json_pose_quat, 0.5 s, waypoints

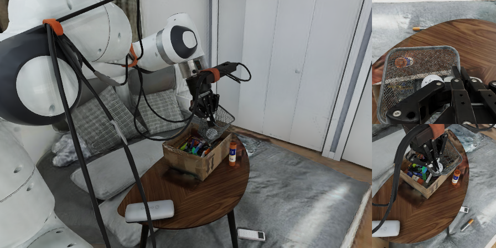R 540 -33 245, 2 -33 -94, -98 16 -8, 5. Camera -38 -365 586, 71 54 -46, 59 -81 -5
{"arm": {"position": [0.540, -0.033, 0.245], "rotation": [0.098, 0.632, -0.757, 0.137], "gripper": 0.005}}

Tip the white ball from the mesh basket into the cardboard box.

{"arm": {"position": [0.611, 0.040, 0.214], "rotation": [-0.113, 0.671, -0.728, -0.078], "gripper": 0.000}}
